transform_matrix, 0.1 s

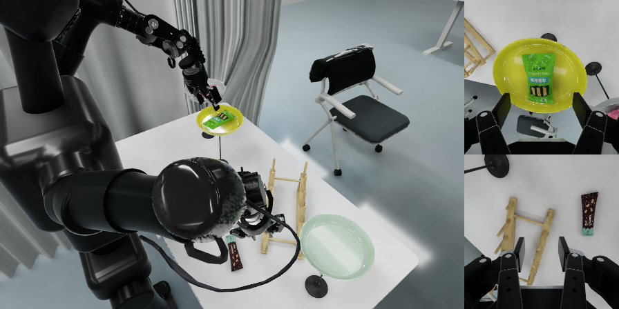R 335 -304 224, 33 7 -94, -82 52 -25, 43. L 459 173 322, 30 -5 -95, -20 97 -12, 81. Camera 41 -600 901, 41 61 -68, 83 -56 0
right matrix: -0.469 -0.818 0.333 0.335 -0.854 0.516 0.065 -0.304 -0.226 -0.254 -0.941 0.224; gripper: 0.043
left matrix: -0.934 -0.201 0.296 0.459 -0.226 0.973 -0.053 0.173 -0.277 -0.116 -0.954 0.322; gripper: 0.081

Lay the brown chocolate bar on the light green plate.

right matrix: -0.453 -0.836 0.309 0.327 -0.848 0.511 0.139 -0.286 -0.274 -0.199 -0.941 0.194; gripper: 0.049
left matrix: -0.933 -0.201 0.298 0.443 -0.226 0.973 -0.052 0.175 -0.279 -0.116 -0.953 0.339; gripper: 0.087
